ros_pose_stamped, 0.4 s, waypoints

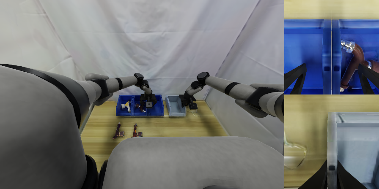R 463 -268 67, -13 2 -99, 0 100 2, 11. L 471 15 70, -15 0 -99, 1 100 0, 77. Base. Camera 66 58 617, 69 0 -72, -1 -100 -1
right_pose: {position: {x: 0.4631, y: -0.2675, z: 0.0670}, orientation: {x: -0.001, y: -0.998, z: -0.010, w: 0.066}}
right_gripper: {position: 0.0108}
left_pose: {position: {x: 0.4711, y: 0.0146, z: 0.0696}, orientation: {x: -0.004, y: -0.997, z: -0.001, w: 0.077}}
left_gripper: {position: 0.0773}
base: {forward: 0.0000, left: 0.0000, turn_left: 0.000}

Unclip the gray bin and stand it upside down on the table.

right_pose: {position: {x: 0.4445, y: -0.2572, z: 0.1307}, orientation: {x: -0.029, y: -0.998, z: -0.020, w: 0.052}}
right_gripper: {position: 0.0000}
left_pose: {position: {x: 0.4542, y: 0.0182, z: 0.1101}, orientation: {x: 0.027, y: -0.996, z: 0.035, w: 0.078}}
left_gripper: {position: 0.0781}
base: {forward: 0.0000, left: 0.0000, turn_left: -0.002}
